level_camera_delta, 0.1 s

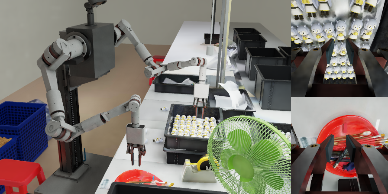R -43 818 1338, 0 100 0, 97 0 -24, 25. L 318 761 1760, -5 97 -22, 97 0 -23, 26. Camera 923, 0 34 94, 100 0 0

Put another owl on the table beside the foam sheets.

R500500500500500500501 L500512498500500500499
